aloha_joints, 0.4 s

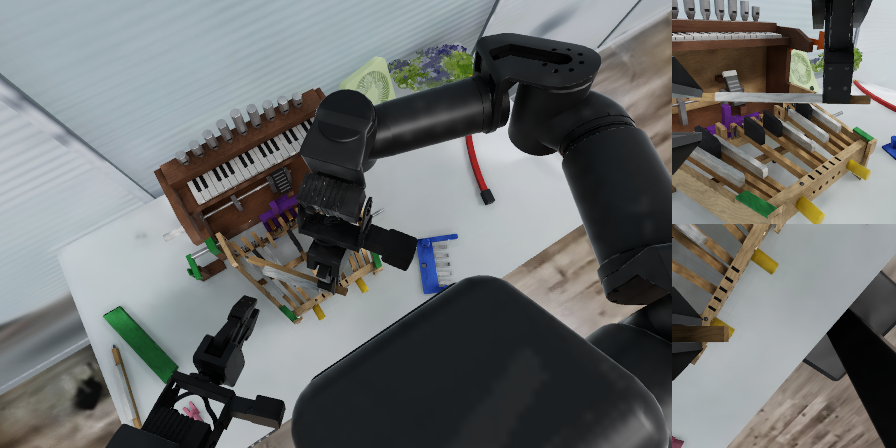R joints -76 -32 94 -101 19 -58 58, 255 -15 187, -34 26 -90, -53 74 41, 12. L joints -94 85 -150 -143 -33 18 10, 290 133 185, 57 -70 -44, -37 26 -89, 27. Camera 163 28 848, 26 -16 -95, -52 -85 0
[-1.645, 1.486, -2.622, -2.492, -0.577, 0.311, 0.169, 0.25, -1.334, -0.557, 1.642, -1.754, 0.326, -1.008, 1.011, 0.11]

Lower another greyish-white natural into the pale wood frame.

[-1.644, 1.484, -2.622, -2.489, -0.579, 0.314, 0.171, 0.26, -1.321, -0.497, 1.638, -1.706, 0.352, -1.034, 0.989, 0.00]
